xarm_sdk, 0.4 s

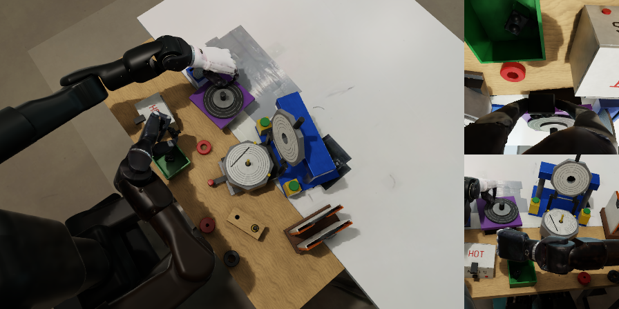R 405 153 93, 53 -1 -85, -1 100 -2, 25, tips -19 85 181, -20 128 191, -27 87 128, -44 92 126, -64 97 121. L 621 211 68, 0 -29 -96, 98 -21 6, 0, tips -2 112 160, -3 141 166, 13 111 115, 30 104 112, 46 110 111. Camera 399 -187 917, 13 24 -96, 85 -52 -1
right.set_servo_cartesian([405.4, 153.2, 93.0, -178.4, 32.2, -178.3])
right.set_gripper_position(205)
right.move_thumb(-19.3, 84.5, 181.0)
right.move_index(-19.8, 128.5, 190.7)
right.move_middle(-26.8, 87.1, 128.0)
right.move_ring(-44.3, 91.9, 125.6)
right.move_little(-64.0, 97.2, 121.0)
left.set_servo_cartesian([621.2, 210.8, 68.4, 176.2, 16.2, 76.8])
left.set_gripper_position(0)
left.move_thumb(-2.0, 112.1, 160.3)
left.move_index(-3.5, 141.3, 165.8)
left.move_middle(12.6, 111.1, 114.9)
left.move_ring(29.8, 104.4, 112.0)
left.move_little(45.8, 109.9, 111.5)

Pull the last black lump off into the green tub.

right.set_servo_cartesian([353.7, 118.8, 76.5, -179.6, 22.4, -174.9])
right.set_gripper_position(0)
left.set_servo_cartesian([610.2, 228.0, 46.5, 179.5, 15.3, 79.1])
left.move_thumb(-2.0, 111.6, 160.6)
